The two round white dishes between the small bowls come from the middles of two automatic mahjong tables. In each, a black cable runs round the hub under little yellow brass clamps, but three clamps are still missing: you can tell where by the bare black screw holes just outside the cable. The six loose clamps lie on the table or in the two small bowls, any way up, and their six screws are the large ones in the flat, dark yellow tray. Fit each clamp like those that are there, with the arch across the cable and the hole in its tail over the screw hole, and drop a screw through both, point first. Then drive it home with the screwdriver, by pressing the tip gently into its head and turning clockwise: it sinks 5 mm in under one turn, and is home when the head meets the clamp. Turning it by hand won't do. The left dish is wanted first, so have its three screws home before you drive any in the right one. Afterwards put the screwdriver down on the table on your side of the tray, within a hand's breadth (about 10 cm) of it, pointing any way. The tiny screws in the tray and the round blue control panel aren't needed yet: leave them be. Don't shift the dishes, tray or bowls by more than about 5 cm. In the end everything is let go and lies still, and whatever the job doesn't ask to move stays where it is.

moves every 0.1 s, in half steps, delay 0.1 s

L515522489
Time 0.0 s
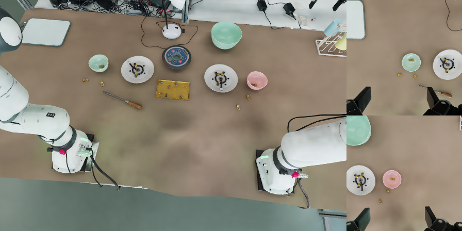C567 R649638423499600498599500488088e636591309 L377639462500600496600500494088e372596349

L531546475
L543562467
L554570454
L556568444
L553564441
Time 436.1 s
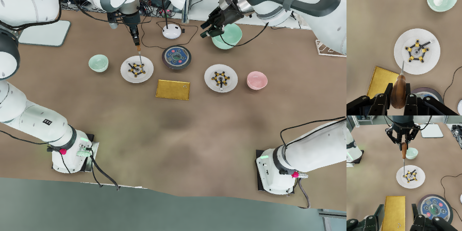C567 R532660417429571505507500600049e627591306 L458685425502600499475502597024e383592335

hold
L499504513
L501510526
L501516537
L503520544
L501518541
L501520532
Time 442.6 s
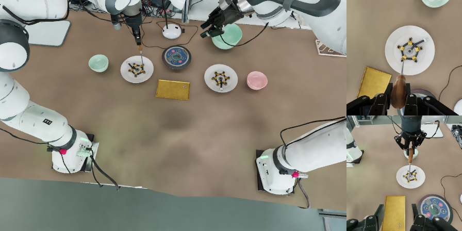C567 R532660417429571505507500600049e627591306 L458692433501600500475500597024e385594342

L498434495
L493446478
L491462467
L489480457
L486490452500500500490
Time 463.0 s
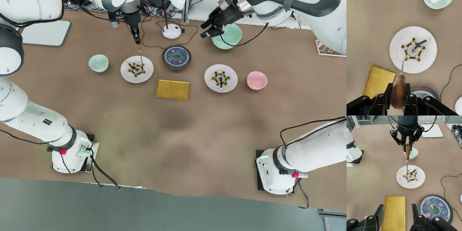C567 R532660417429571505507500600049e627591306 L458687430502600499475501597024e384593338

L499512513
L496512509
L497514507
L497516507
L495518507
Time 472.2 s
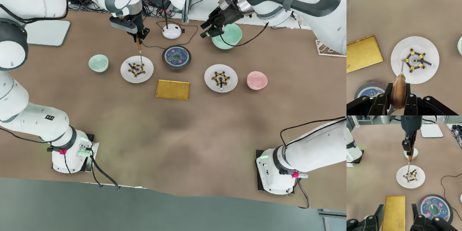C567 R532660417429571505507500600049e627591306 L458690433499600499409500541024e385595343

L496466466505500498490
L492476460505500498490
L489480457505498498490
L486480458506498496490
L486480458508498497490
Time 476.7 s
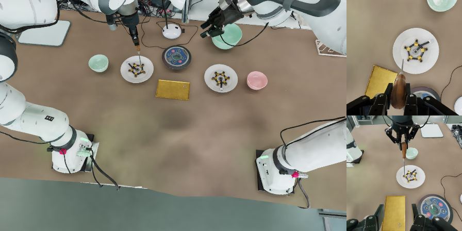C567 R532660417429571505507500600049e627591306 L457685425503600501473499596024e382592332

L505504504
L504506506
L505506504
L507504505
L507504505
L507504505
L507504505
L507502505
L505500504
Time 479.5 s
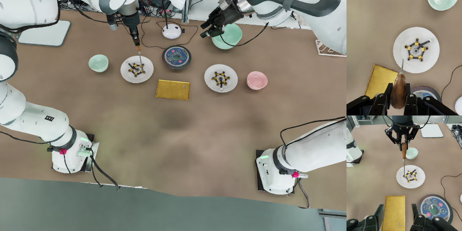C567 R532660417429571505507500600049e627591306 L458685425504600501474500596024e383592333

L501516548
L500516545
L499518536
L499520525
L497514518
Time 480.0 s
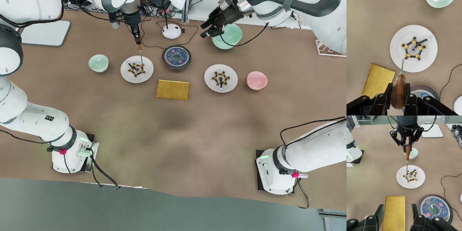C567 R532660417429571505507500600049e627591306 L459687430504600500474501596024e384593338

L495514518
L495514518
L495516518
L495520518
L496520516505500498490
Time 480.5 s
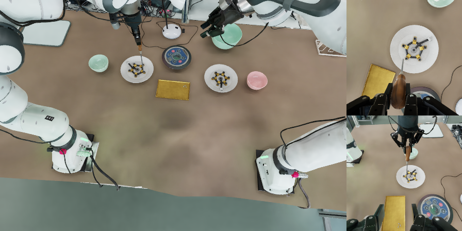C567 R532660417429571505507500600049e627591306 L459689430503600499474502597024e384593339

L496520516505500498490
L494516515507500498490
L493512512
L493510512
L491508512
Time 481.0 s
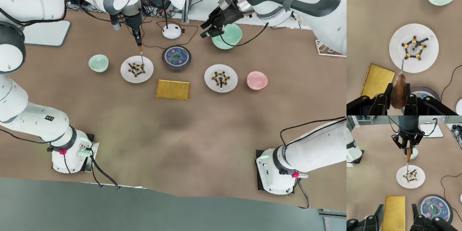C567 R532660417429571505507500600049e627591306 L459691430504600499474502597024e384594340

L491508512
L490508509
L492504505
L493500502
L496496499
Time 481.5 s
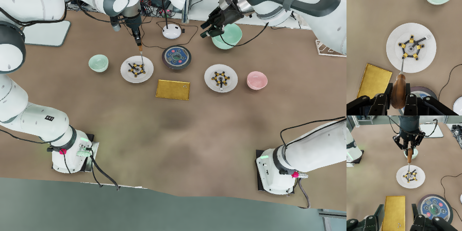C567 R532660417429571505507500600049e627591306 L459692432504600501474500596024e384594340

L498494499
L499494497
L499494497
L499494497
L499496497
L497498497
L497500497
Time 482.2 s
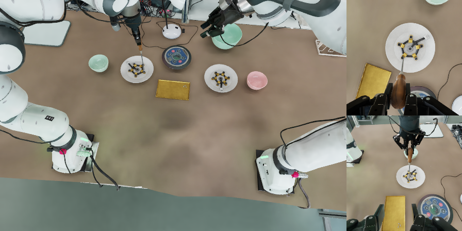C567 R532660417429571505507500600049e627591306 L459692432504600502474499596024e384594340

L499502497
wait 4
L501502498
L501506498
L501504498
hold
hold
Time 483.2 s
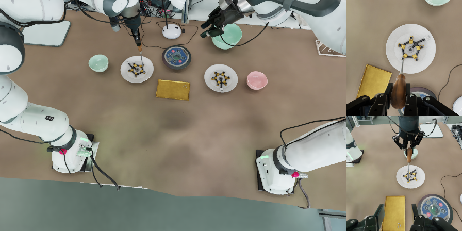C567 R532660417429571505507500600049e627591306 L458692432504600502474499597024e384593340

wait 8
L501504503
L500506506
L500506506
L500506504
L500506504
L500506504
L500506504
L500506504
L500506504
L501504503
L503504503
L503504503
L503504503
L503502503
hold
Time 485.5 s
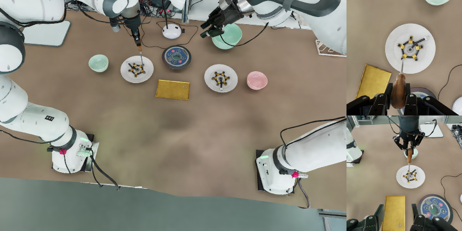C567 R532660417429571505507500600049e627591306 L458693432504600502474499597024e384594340

hold
hold
L502496501
L502496501
L502498501
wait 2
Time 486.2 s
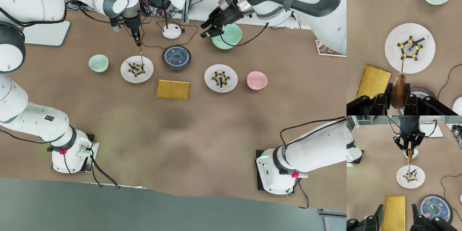C567 R532660417429571505507500600049e627591306 L458693432504600502474499597024e384594340

hold
hold
L501504498
L500506496
L500504496
L499504497
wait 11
L498504499499544502490
L498504499499588502490
L500502500499622502490
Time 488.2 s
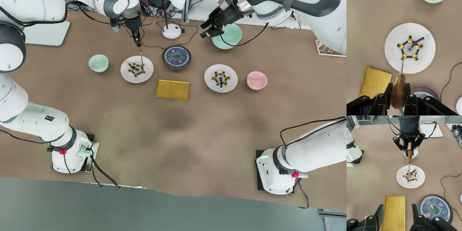C567 R532660417429571505507500600049e627591306 L458694432504600501485499599024e384594341

L501502498497636501490
L501502498497640503490
L501502498497642503490
L503502499497644503490
L503502499496644505490
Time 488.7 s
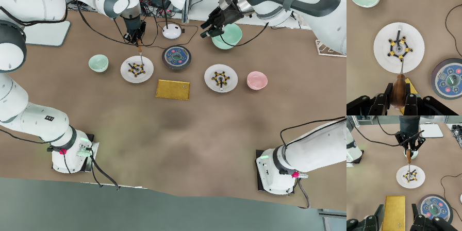C567 R532660417429571505507500600049e627591306 L458694432503600500567498574024e384594341

L503502499496646505490
L504498501497646503490
L504494501497646503490
L502492501497644503490
L502492501497644503490
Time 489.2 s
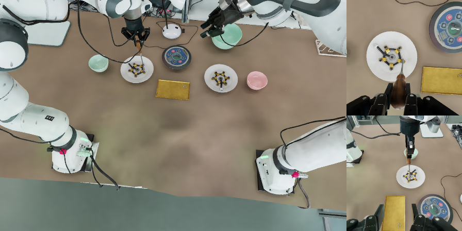C567 R532660417429571505507500600049e627591306 L458696432500600499599499487024e385595343

L502492501497644501490
L502494501497646501490
L500494500497646501490
L500496500499646502490
L501496498499644502490
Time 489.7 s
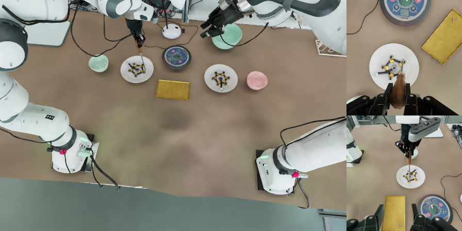C567 R532660417429571505507500600049e627591306 L458696432499600500546500411024e384595343

L501496498500644500490
L501498498498644499490
L498498499498646499490
L498500499500646500490
L501500498500646500490
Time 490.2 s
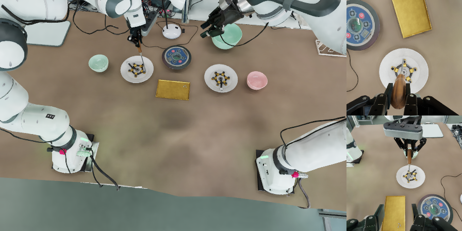C567 R532660417429571505507500600049e627591306 L458696432499600500453500412024e384594343

L501500496500646500490
L501498496500644500490
L501498498500644500490
L500498500501644498490
L500498500501644498490
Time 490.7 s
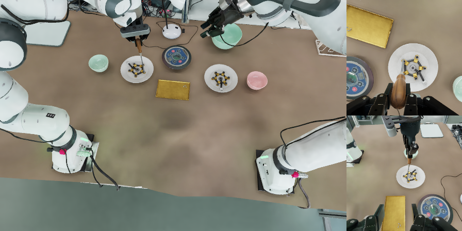C567 R532660417429571505507500600049e627591306 L458696432499600500401499488024e384594343

L500500500500600500490
L503500499500556500490
L503498499501524498490
L503498499499512497490
L503500499499506497490
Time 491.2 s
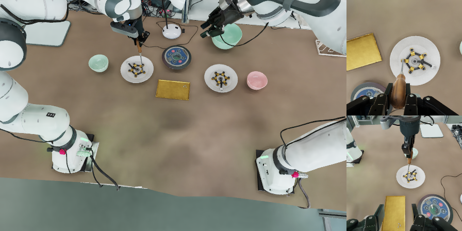C567 R532660417429571505507500600049e627591306 L458696432500600501408499538024e384594343

hold
hold
hold
hold
hold
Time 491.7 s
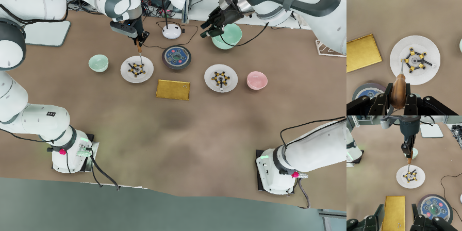C567 R532660417429571505507500600049e627591306 L458696432500600501409500540024e383594343

L503488499
L503476499
L503452499
L503428499
L499430487500500500490
L493442474502500501490
L488458463
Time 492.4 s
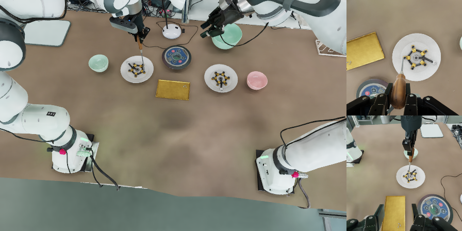C567 R532660417429571505507500600049e627591306 L459690433502600501409501540024e383594342

L483472459503500503490
L481478461
L479482460
L480482462503500503490
L482482468
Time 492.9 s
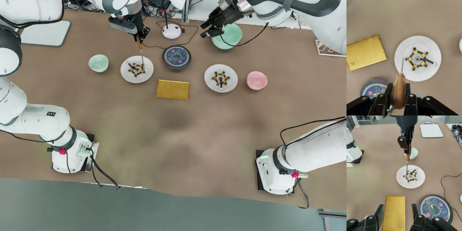C567 R532660417429571505507500600049e627591306 L460687429502600502408501540024e383593337

L482484474503456503490
L484484479503412503490
L487486484503374503490
L489488485503358503490
L485488488502352505490
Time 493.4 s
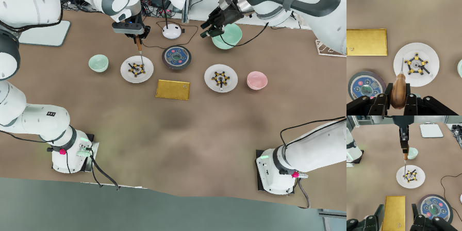C567 R532660417429571505507500600049e627591306 L459686427501600503400501501024e383592334

L481488488502348507490
L479488492499346508490
L481486493499346508490
L486484497499346508490
L490484498500346506490
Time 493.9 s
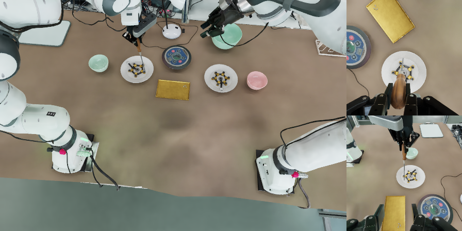C567 R532660417429571505507500600049e627591306 L458687425499600501441500419024e384592334

L493486502500346506490
L495488502498346506490
L495490502496348505490
L497492501496348505490
L497492501495350502490
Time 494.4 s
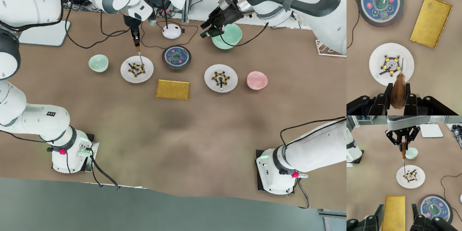C567 R532660417429571505507500600049e627591306 L458686425498600499534500406024e384592335

L500492500495350502490
L501490498494350500490
L503490497494350500490
L504490495494350500490
L506490496496350500490
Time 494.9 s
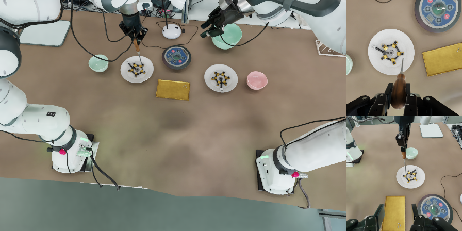C567 R532660417429571505507500600049e627591306 L457686426500600497597499475024e383593336

L506490496496350499490
L506490496498350499490
L505490498500350500490
L502492494500350500490
L500492494500350500490
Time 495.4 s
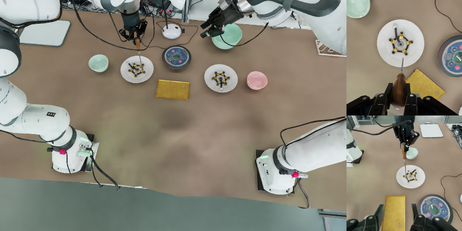C567 R532660417429571505507500600049e627591306 L458686426503600497576500565024e383593336

L497492490501350498490
L495490492502350501490
L492486488502350501490
L490484488504392501490
L487484489504438501490
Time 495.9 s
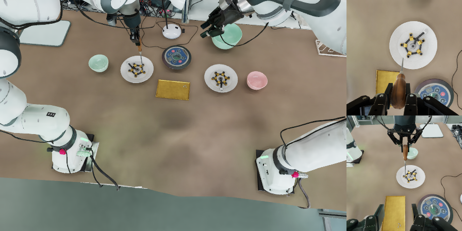C567 R532660417429571505508500600049e627591306 L459687427505600499493501600024e383593336

L487484489504470501490
L486486491504484501490
L488486491504488501490
L490486492504490501490
L491486490504492501490
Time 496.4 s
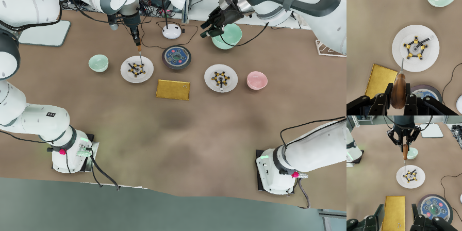C567 R532660417429571505507500600049e627591306 L458686427505600501475501597024e383592334

L495490492
L497494492
hold
hold
L503506503
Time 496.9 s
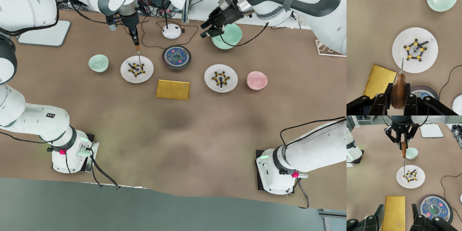C567 R532660417429571505507500600049e627591306 L457684425504600503472498596024e383592331

L505504504
L505504504
L505502504
L505502504
L505502504
L505502504
L505502504
L507508515
L508512529499502497490
L508514540
L506512545499502497490
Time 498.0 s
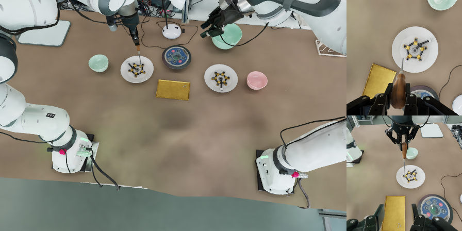C567 R532660417429571505507500600049e627591306 L458686426505600502472499596024e383592332

L501510541
L499510532
L496512522
L494508517503504503490
L492508514503504503490
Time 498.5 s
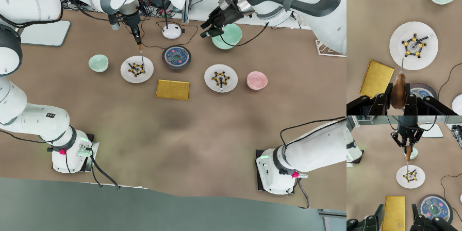C567 R532660417429571505508500600049e627591306 L459689430508600501471502596024e383593338

L491510512503504503490
L489512511503504503490
L489514511505504504490
L488514508504504506490
L486512508504506506490
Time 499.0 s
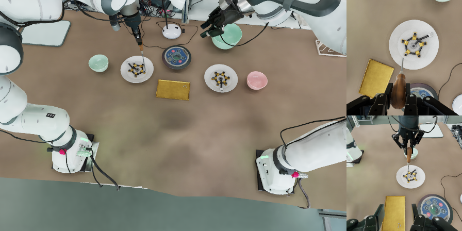C567 R532660417429571505508500600049e627591306 L460690431508600500471502596024e383593339

L486508508504504506490
L488506508505504504490
L489504506505504504490
L487504506504504506490
L487502506504504506490
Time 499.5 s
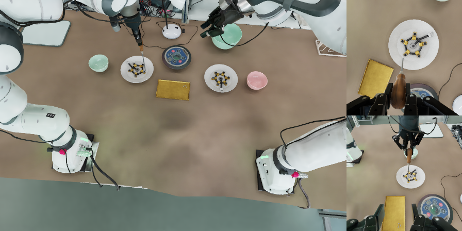C567 R532660417429571505508500600049e627591306 L460692431508600501471502596024e383593339

L490502505503504503490
L493500502
L495500502
L496500500
hold
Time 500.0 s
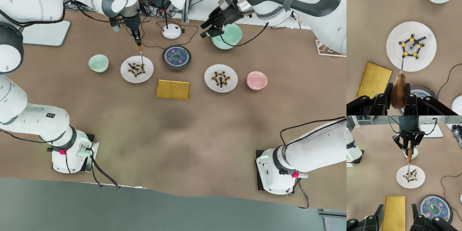C567 R532660417429571505508500600049e627591306 L459692432506600502472500596024e383593339

hold
hold
hold
hold
hold
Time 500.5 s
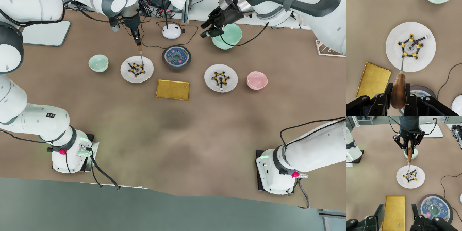C567 R532660417429571505508500600049e627591306 L458692432506600502473500596024e383593339

hold
L501500498
L501502498
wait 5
L500502500
L500506500
L500504500
hold
hold
hold
hold
L499504502
L499506502
L499506502
L499506502
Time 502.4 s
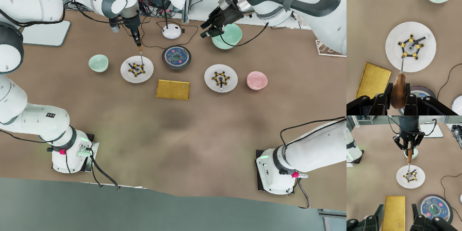C567 R532660417429571505508500600049e627591306 L458693432506600502473500596024e383593339

L501504503
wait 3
L502502501499544502490
L502504501499588502490
L502504501499622502490
L502504501497636503490
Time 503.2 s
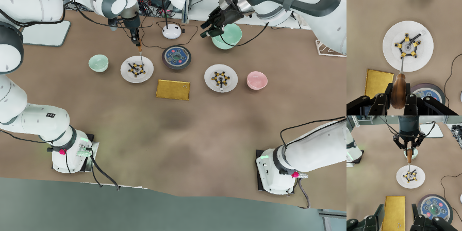C567 R532660417429571505508500600049e627591306 L458694432506600502499498600024e383593340

L504502500497640503490
L506500500494642504490
L508498501496644505490
L507498503496644505490
L507498503497644503490
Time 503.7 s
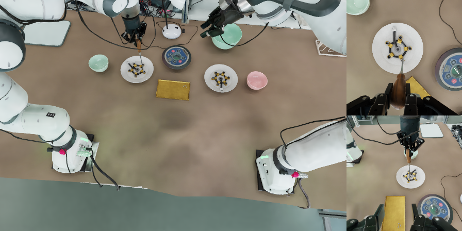C567 R532660417429571505508500600049e627591306 L457695432504600498580498560024e383594342

L506498502495644502490
L504498501494644504490
L504498501496644505490
L506498500497644503490
L506498500497644503490
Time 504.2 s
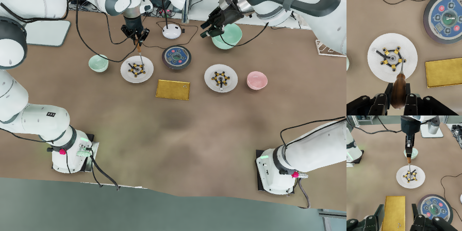C567 R532660417429571505508500600049e627591306 L457695432499600498595500469024e384595344

L504498500497644503490
L502498501497644503490
L503500499497644503490
L501500498497644501490
L501502498497644501490
